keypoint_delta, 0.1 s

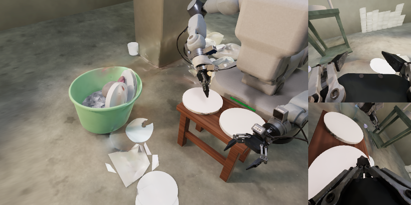R 261 632 792, 12 54 -83, -69 -56 -46, 0. L 284 621 422, -83 22 -52, -51 11 85, 97. Camera 698, 0 65 76, 100 0 0

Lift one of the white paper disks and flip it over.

R502507470501509506513502502 L516507514503506509473465519
